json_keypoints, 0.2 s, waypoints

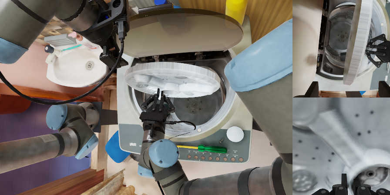R 114 19 128, 93 0 -38, -6 -99 -16, 12. L 200 56 376, -9 -4 -100, -98 -15 9, 88. Camera 8 -202 856, 10 36 -93, 4 -93 -36
{"right": {"points": [3.0, 18.7, 172.9, 115.1, 34.2, 130.1, 113.1, 3.1, 125.1]}, "left": {"points": [210.7, 60.8, 495.7, 147.1, 47.7, 381.4, 252.9, 63.6, 371.2]}}

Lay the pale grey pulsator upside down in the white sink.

{"right": {"points": [3.1, 18.6, 172.9, 114.8, 28.4, 129.0, 113.5, 8.7, 125.9]}, "left": {"points": [182.6, -21.9, 437.4, 113.9, -18.5, 325.4, 220.5, -23.3, 311.5]}}
